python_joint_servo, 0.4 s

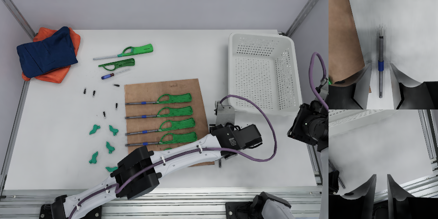R joints -22 65 62 -58 1 0, 226 -400 184, 45 -20 -87, -40 -92 1, 20. L joints -70 149 136 -59 -24 -65, 226 -207 22, 47 -13 -87, -5 -99 12, 26. Camera 10 10 870, 39 -2 -92, -1 -100 1
right.servo_j([-0.389, 1.129, 1.079, -1.004, 0.012, 0.004])
right.gripper.move(0.020)
left.servo_j([-1.226, 2.606, 2.373, -1.027, -0.422, -1.126])
left.gripper.move(0.026)

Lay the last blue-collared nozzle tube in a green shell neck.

right.gripper.move(0.018)
left.servo_j([-1.228, 2.604, 2.346, -0.992, -0.420, -1.122])
